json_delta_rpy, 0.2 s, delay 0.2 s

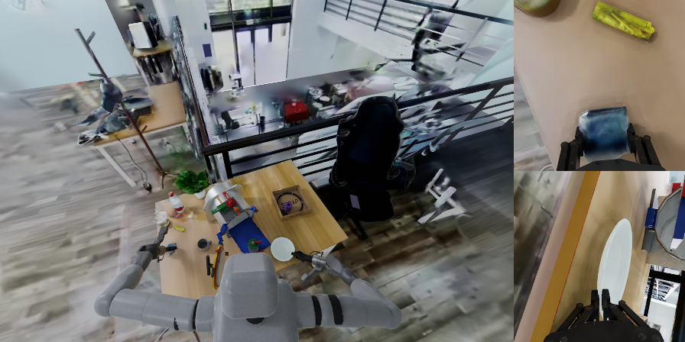R 329 -231 20, 42 76 -49, 24 43 87, 3. L 389 557 16, 39 3 -92, 8 -100 0, 51. Camera -65 -12 1292, 65 0 -76, -2 -100 -1

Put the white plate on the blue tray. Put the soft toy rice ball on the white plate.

{"right": {"position": {"x": -0.3, "y": -0.8, "z": 14.9}, "rotation": {"roll": 1.7, "pitch": -0.7, "yaw": 0.0}, "grip": 0.00}, "left": {"position": {"x": -1.3, "y": -1.5, "z": 6.6}, "rotation": {"roll": 0.0, "pitch": 0.1, "yaw": -0.6}, "grip": 0.63}}
